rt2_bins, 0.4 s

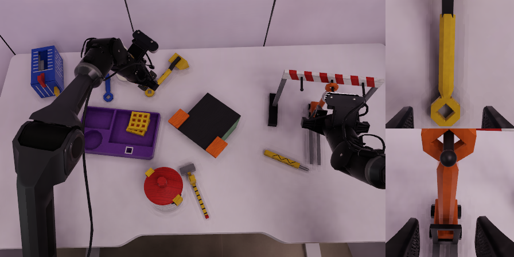R 391 -308 122, 81 -12 -58, -14 -99 1, 35. L 531 150 76, 30 -26 -92, -68 -74 -1, 43. Camera -6 7 850, 44 2 -90, -1 -100 -3

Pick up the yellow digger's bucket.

0 128 128 128 128 128 128 163 130 126 125 127 130 124 143
